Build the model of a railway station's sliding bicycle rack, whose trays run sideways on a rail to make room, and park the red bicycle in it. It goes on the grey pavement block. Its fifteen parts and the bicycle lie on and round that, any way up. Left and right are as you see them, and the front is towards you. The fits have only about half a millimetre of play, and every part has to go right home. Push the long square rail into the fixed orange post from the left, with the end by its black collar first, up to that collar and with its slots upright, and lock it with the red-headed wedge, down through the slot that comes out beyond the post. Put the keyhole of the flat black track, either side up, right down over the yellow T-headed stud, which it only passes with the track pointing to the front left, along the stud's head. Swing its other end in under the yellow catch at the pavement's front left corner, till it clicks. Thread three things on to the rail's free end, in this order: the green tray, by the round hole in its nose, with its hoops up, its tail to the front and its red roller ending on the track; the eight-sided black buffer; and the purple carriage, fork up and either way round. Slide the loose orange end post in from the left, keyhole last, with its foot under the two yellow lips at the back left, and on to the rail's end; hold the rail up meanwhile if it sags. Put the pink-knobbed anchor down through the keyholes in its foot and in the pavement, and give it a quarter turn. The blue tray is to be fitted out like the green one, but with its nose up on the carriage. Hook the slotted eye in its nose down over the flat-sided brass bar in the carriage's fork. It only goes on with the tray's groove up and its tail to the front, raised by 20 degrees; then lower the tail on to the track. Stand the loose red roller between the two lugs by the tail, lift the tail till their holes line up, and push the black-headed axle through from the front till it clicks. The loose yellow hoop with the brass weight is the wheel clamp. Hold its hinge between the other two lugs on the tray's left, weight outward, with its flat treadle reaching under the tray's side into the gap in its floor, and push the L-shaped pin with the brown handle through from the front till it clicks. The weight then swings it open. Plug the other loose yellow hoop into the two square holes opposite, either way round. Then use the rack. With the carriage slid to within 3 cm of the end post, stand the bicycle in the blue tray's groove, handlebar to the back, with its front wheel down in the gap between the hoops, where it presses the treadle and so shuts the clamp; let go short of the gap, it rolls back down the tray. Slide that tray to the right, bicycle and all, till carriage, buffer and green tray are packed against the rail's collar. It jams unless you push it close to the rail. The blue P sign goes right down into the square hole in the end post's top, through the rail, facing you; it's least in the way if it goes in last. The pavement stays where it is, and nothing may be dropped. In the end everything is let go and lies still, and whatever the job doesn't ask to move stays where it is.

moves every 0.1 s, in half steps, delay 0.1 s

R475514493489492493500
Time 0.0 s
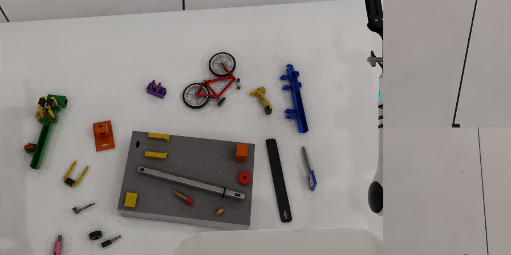C565 R579628372505468594600497493062e578614258 L407644345483482597597479513062e433619232

R447530485477482488500
R468526483483486492500
R472526481483488492500
R450532479479482488500
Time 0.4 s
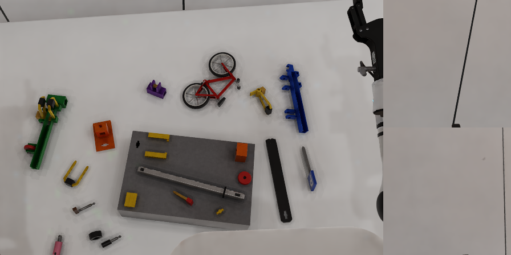C565 R570633370493480598599489505062e585615249 L407644345483482597597479513062e433619232

R464524482485486490500
R468524481483488490500
R453532473479482488500
R464526476483486490500e530488481
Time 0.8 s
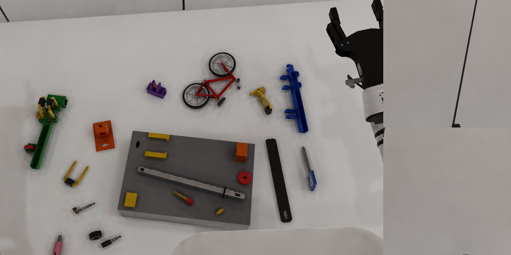C565 R559639365480495598597483519062e591614242 L407644345483482597597479513062e433619232

R468524477483486488460
R455530469479482490460
R465526472485486490470
R467526470485484490488
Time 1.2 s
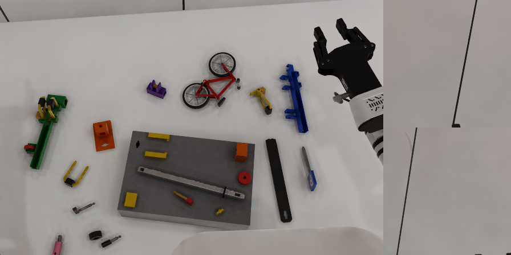C565 R552643361471507595593479530027e596612238 L407644345483482597597479513062e433619232

R456530463481480488500
R465524468485484490500
R467524466485484490500
R460530458481480488500
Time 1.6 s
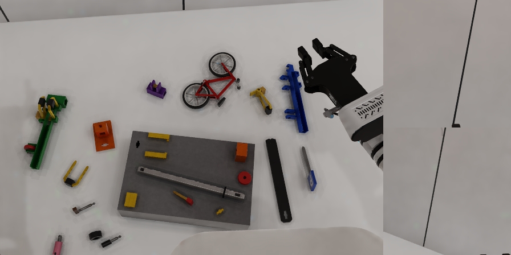C565 R545648354460519590587477543020e600610236 L407644345483482597597479513062e433619232

R465524464485484490500
R468522462485484490500
R463528454481480490500
R470522461485484490500
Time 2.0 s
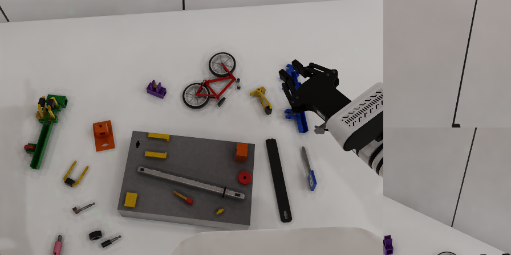C565 R536654345450535579578478559020e604608236 L407644345483482597597479513062e433619232

R470520459485482490500
R463520450483478490500
R470518459487482491500
R470516457487482493500
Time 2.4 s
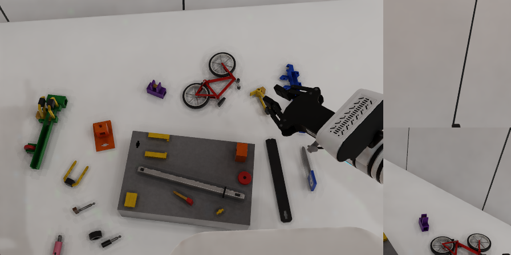C565 R529658336443547568568480571020e607605238 L407644345483482597597479513062e433619232

R465520446483478490500
R470516455487480491500
R473512453487480493500
R470516443483478490500
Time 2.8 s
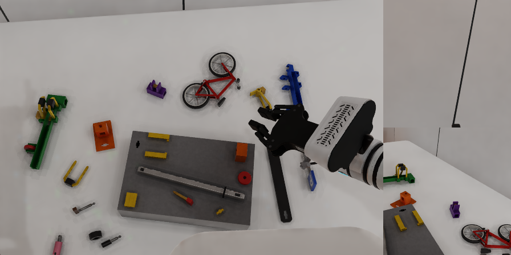C565 R524662327438556556558484580020e610602243 L407644345483482597597479513062e433619232

R475512453487482493500
R475510451489480493500
R477512447487480493500
R477510451487480493500
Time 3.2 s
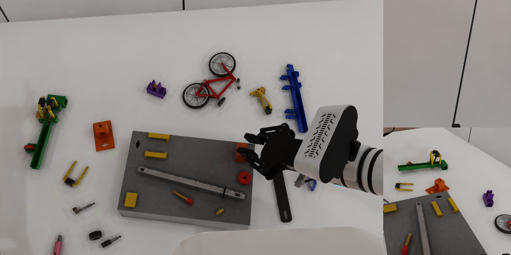C565 R518665316435564540545490589020e612598249 L407644345483482597597479513062e433619232

R489506473492488495500e503484528
R492502479494490497500
R491504475494490497500
R490504477494492497500
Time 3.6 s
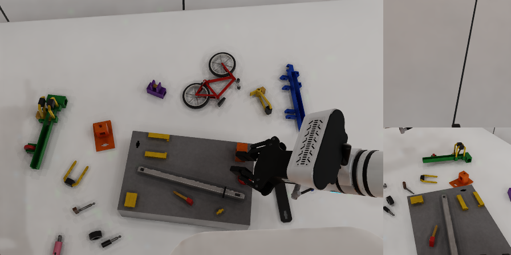C565 R515666309433569529536495593020e613594255 L407644345483482597597479513062e433619232

R492504479494492497500
R494502483496494498500
R495502485496494498500
R493502485496494498500
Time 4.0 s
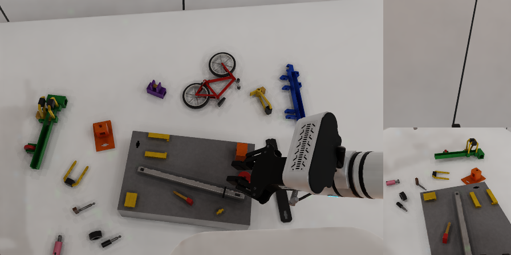C565 R514667305433570524532498595020e612593257 L407644345483482597597479513062e433619232

R495502487498494498500
R495504485496494498500
R497502490
hold
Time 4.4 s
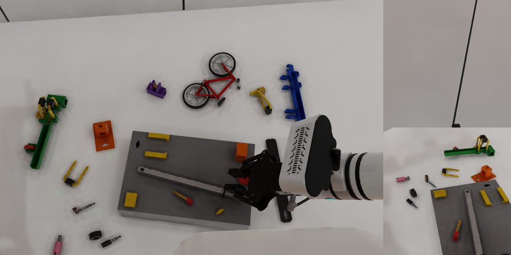C565 R513667302433572520528500596020e612593259 L407644345483482597597479513062e433619232

hold
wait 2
R478514504500498498500
R457526506502496498500
R453522503502494500500
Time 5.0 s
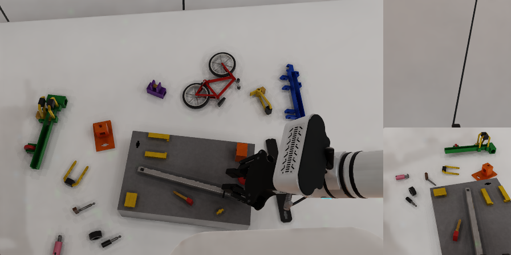C565 R511669303434572519527499596020e610594260 L407644345483482597597479513062e433619232

R466520502
R471518505
R474516503500498500500
R482510502
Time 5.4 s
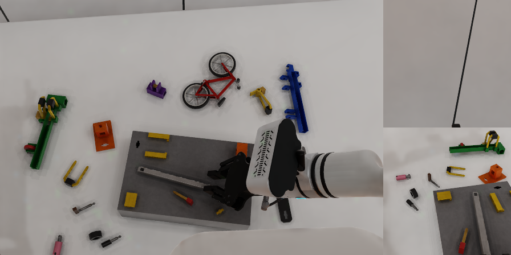C565 R503674304434573518525499597020e604599263 L407644345483482597597479513062e433619232

R486508503
R488510503
R486508503
R486508503
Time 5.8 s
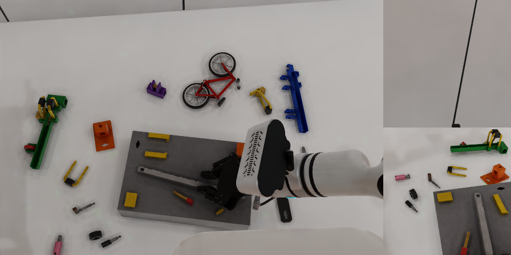C565 R502676304434573518525499597020e601600264 L407644345483482597597479513062e433619232

R488506503
R490506501500498502494
R492506501500500502494
R494502501500500500482
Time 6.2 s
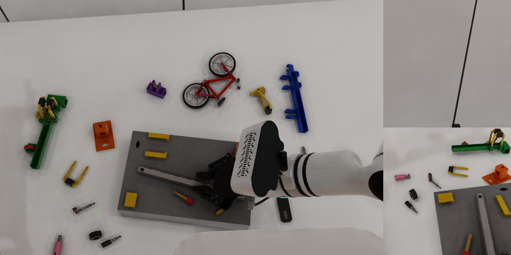C565 R500677305433572517525499597016e600601265 L407644345483482597597479513062e433619232

R496500500500500500485
R498500500500500500492
R498500500500500500492
R498500500500500500492
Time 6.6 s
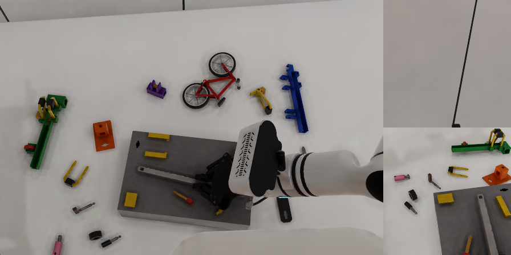C565 R499677305433573517524499597010e599601265 L407644345483482597597479513062e433619232

hold
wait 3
R498470504 L525504489494512495500
R497442508 L550508479489524491500
R497444512 L537510476488518495500
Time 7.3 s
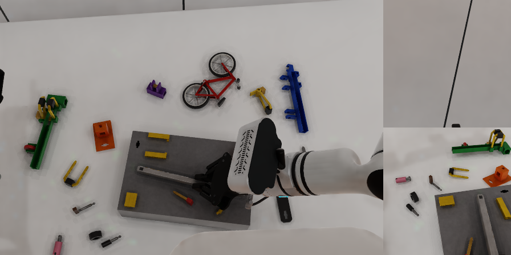C565 R499674305434573517525500597010e599600266 L411645344489484598597476507062e432619228

R489472533502492500492 L529510477490516497500
R476488554500486502492 L540508478488520495500e452480463
R471484569500488504492 L540508478488522495500e443474466
R476512560500490502492 L541508474487522493500
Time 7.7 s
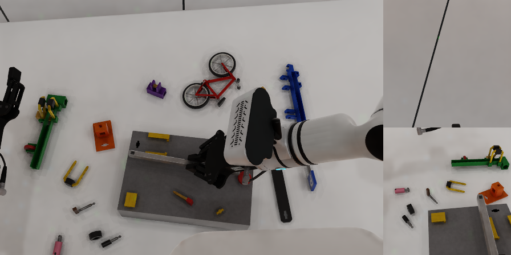C565 R495668314432572512517499599010e595596274 L421646339505493600595471494062e424616218

R481542548498492502492 L545510472485524492500
R487544529496494502492 L540508478488520495500
R499520512 L543510476486520495500
R510506499 L559512470481526492500e440458496
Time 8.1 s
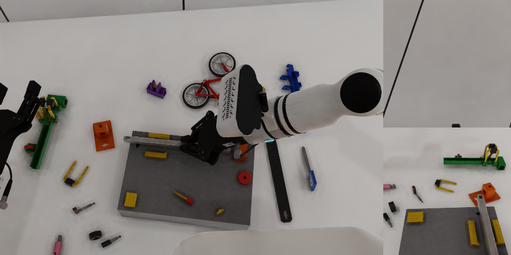C565 R493674321431572508511499599010e587597278 L430648335518501598592465484062e417612214

R512502499 L538506478488518497500e449464503
R510500501 L534506481488518497500
R506498503 L555508475483526492500
R504500502 L540504482486520495500
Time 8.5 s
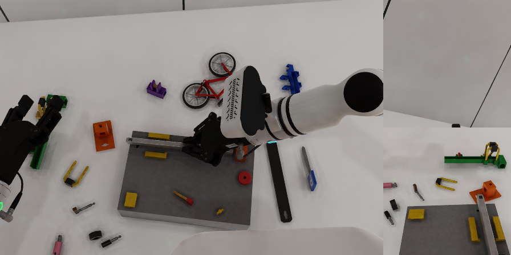C565 R495675321431571508511500599010e587598278 L442651329536512593585455473062e407605214

L538504482486518497500
L557510474481524492500
L540504482488518497500
L538504482488518499500
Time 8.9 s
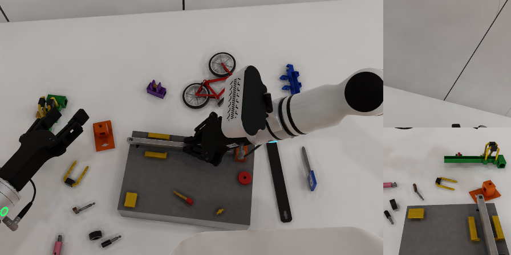C565 R495675321431571508511500599010e587598278 L450652326547518586580449468062e401599217

L557510474479524494500
L542504482486518497500
L540502484488518497500
L555510472479524494500
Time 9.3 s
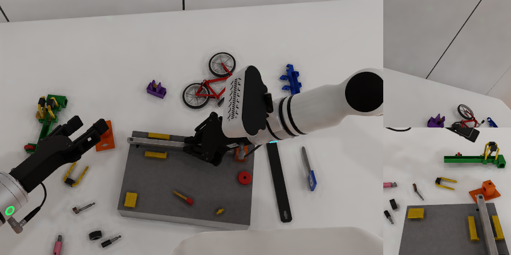C565 R495675321430571508511500599010e587598278 L459654321558526577573442464062e397594223

L540502482486518499500
L540502484488518499500
L557510474478522496500
L542504484486516499500
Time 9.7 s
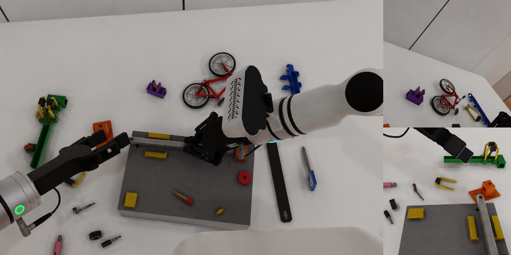C565 R495675321430571508511500599010e588598278 L470656315571534562564433463062e395588233

L540502484486518499500
L553512471476522498500
L540502484488516499500
L542502484486516499500
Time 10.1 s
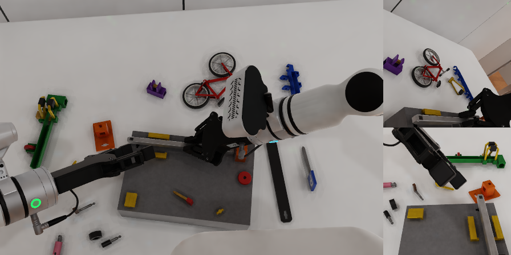C565 R495675321430571508511500599010e588598278 L479657312578539549558427464062e395583244

L555510472476522498500e524470577
L542502484488518501500e520476560
L543500488486516501500
L557510474476522498500
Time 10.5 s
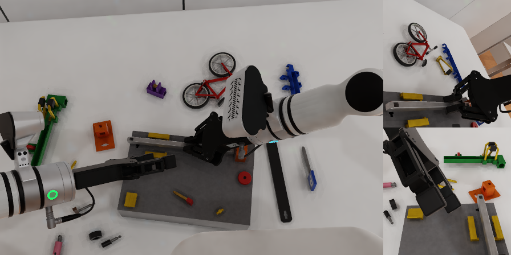C565 R495675321430571508511500599010e588598278 L487658307583544535554422468062e399579254

L546502483486518499500
L542502484488516501500
L542508478482516500500
L548504479484518498500
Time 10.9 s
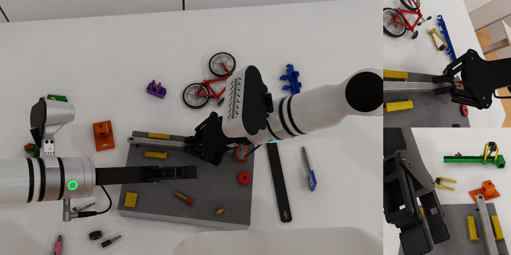C565 R495675321430571508511500599010e588598278 L497660303587547517550417474062e406577264

L529502487492510499500
L523502490494508501500
L521504488492508501500
L523502488492510501500
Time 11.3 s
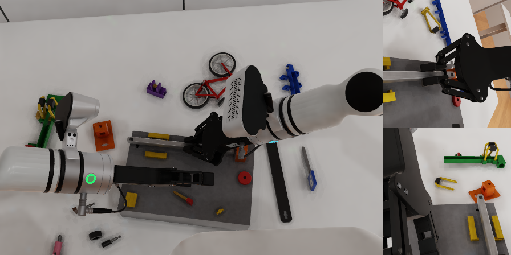C565 R495675321430571508511500599010e588598278 L502661300588548508548416477062e412576270

L519504490492508501500e530496523
L517502494496506500500
L517500494496506500500
L515502491494506501500
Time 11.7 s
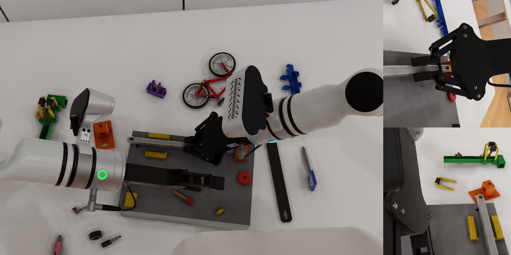C565 R495675321430571508511500599010e588598278 L505661299588548502548415478062e416576273

L515502491494506501500
L511502493
L506502497
hold
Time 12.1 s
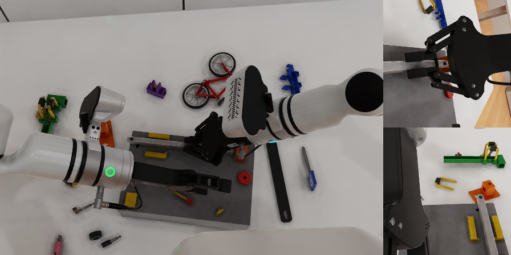C565 R495675321430571508511500599010e588598278 L507661298587549498547414480062e419576275

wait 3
R502500498
hold
R502498498
hold
R504500498
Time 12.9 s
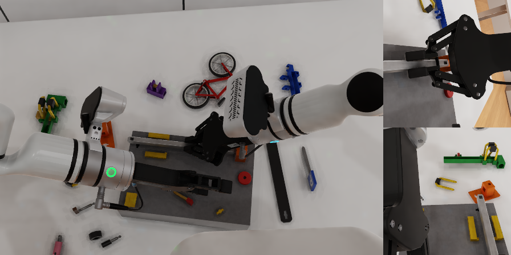C565 R495675321430571508511500599010e588598278 L507661297587549498547414480062e419576275

R504502498
R504502498
R504500498
R504500498
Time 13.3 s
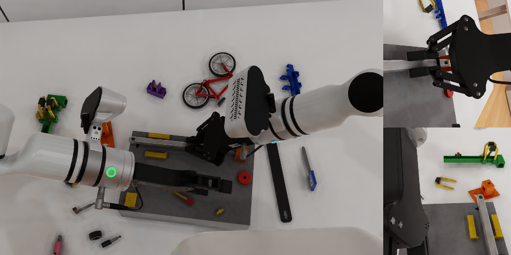C565 R496675321430571508512500599010e588598277 L507661297587549498547414480062e419576275

R504500498
R504500496
R504500496
R504500498
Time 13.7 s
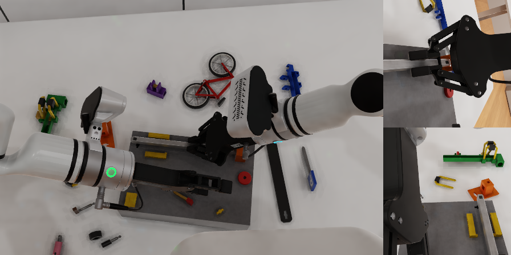C565 R497675321430571508512500599010e589598277 L507661297587549498547414480062e419576275

R504500498
R504500498
hold
hold
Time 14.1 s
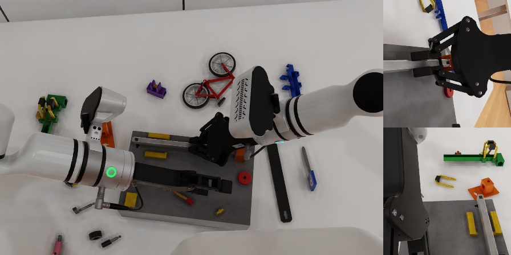C565 R497675321430571508512500599010e590598277 L507661297587549498547414480062e419576275

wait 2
R508500499
R518500498
R522500496
R518500498
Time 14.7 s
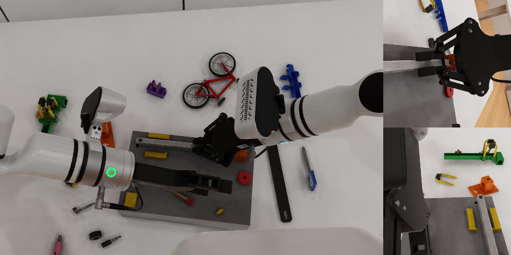C565 R500675320430571508511500599010e591597276 L507661297587549498547414480062e419576275

R512500497
R512500497
R514500497
R510500499
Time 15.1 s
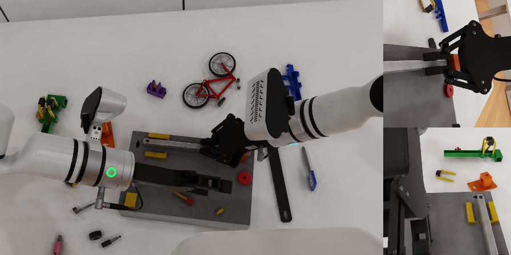C565 R503675320430571508511500599010e593597275 L507661297587549498547414480062e419576275

R508500499
R508500499
R506500499
hold
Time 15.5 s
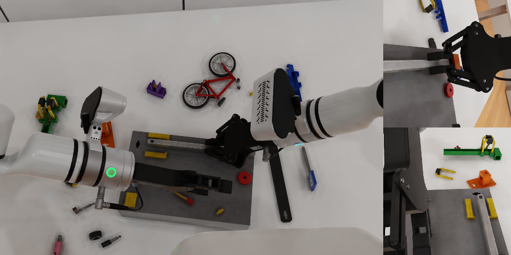C565 R504675320430571508511500599010e594597274 L507661297587549498547414480062e419576275

hold
hold
R502500498500500498514 L470490497
R502502498500500498508 L442480494
R502502500500500500505 L426478496
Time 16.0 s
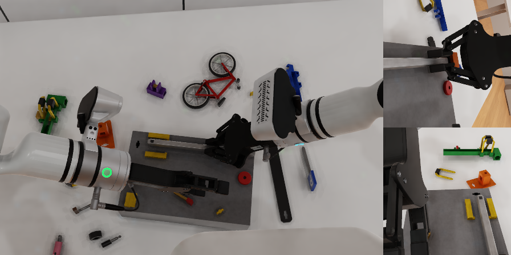C565 R505674320431572508512500599018e594597274 L502660297587549498547414480062e417574274

L450486497
R510486497 L450484495
R523472494 L441478492
R532468499 L426478494
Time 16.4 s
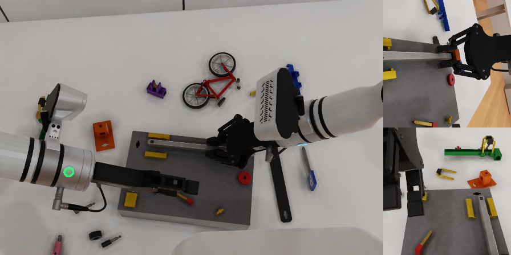C565 R506673319430571508511500599018e596596274 L493656295587548498547414480062e412571272

R522480500 L450486497
R511486489498506496500 L448484497
R505484474495510489500 L438478494e487482491
R505482470497510488500 L424478496e485480488
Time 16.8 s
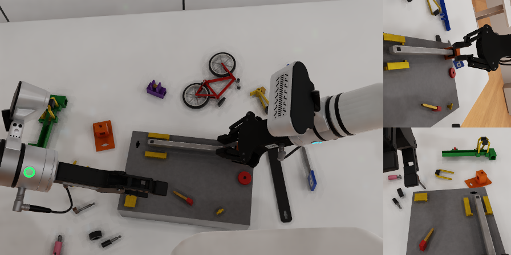C565 R509669317432573509516502599018e601593273 L482653294588548497547414480062e407567269

R504486484501504492500 L452482501
R498490482501506490500 L452482499
R493492475495512487500 L440480494
R485488468497508486500 L424478494
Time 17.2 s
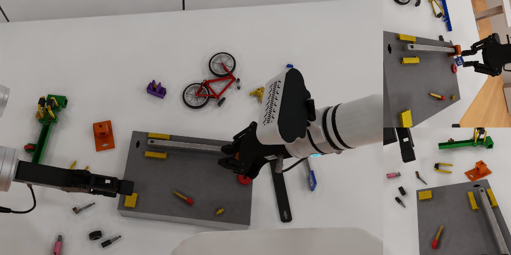C565 R510667312439579511524505597018e604588274 L471649293588548497547414480062e405565267

R492494481501506490500 L450484497
R489492469499510488500 L478496498
R489492453494520481500 L496498498
R479486448498516480500
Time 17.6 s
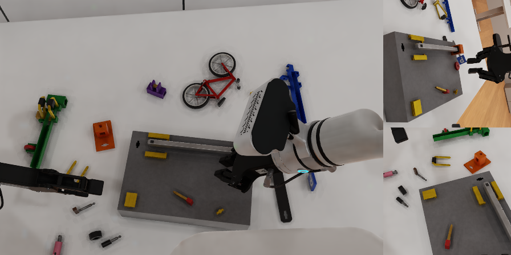C565 R509666306449585515536505593018e601587277 L463647293587549498547414480062e403564265

R482488458498514484500
R484490464497510488500 Le507500507
R490494481501506492500 Le507500509
R490494483501504494500 L502498502
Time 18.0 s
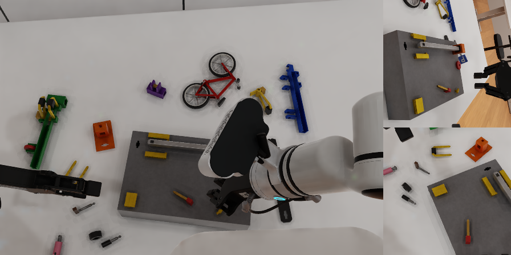C565 R506664297461590518547503588018e591591281 L462647292587549498548414480062e403564265

R494496483499506494500
R490494481501506494500
R492496483501506494500
R492496483498504496500
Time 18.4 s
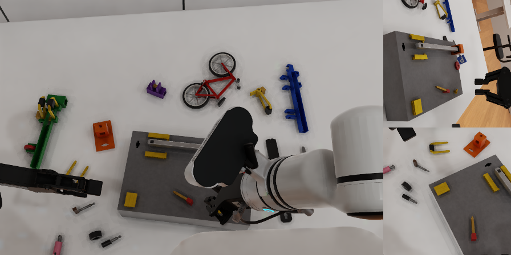C565 R505663294467592519552501585018e585593283 L462647292587549498547414480062e403564266

R493496487498504496500
R493496487500504496500
R493496491
R495498493
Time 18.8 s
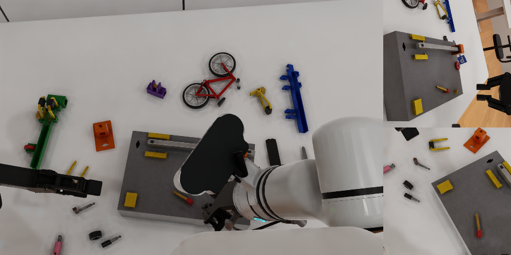C565 R505663292470593520555500583018e581594284 L462647292587549498547414480062e403564266

hold
hold
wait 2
R483522510498502498500
R470540519
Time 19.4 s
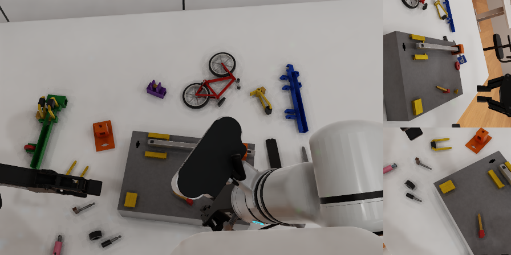C565 R504663292470593520555500583018e580594284 L462647292587549498547414480062e403564266

R472536515
R479530510
R483528510
R485526509
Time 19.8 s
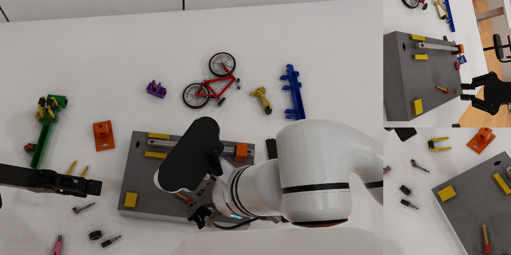C565 R499670295471594519556500583018e576596283 L462647292587549498547414480062e403564266

R489518505
R492514503
R494514503
R496514504
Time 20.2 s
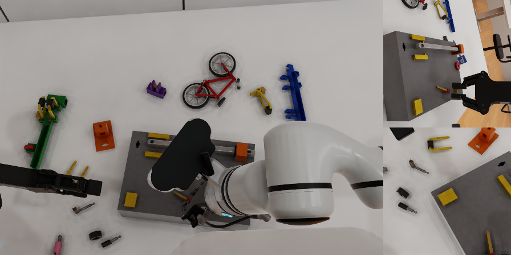C565 R497674296471594520556500583018e574598282 L462647292587549498547414480062e403564266

R496514502
R496514502
R498512502498500500494
R498510502498500500494
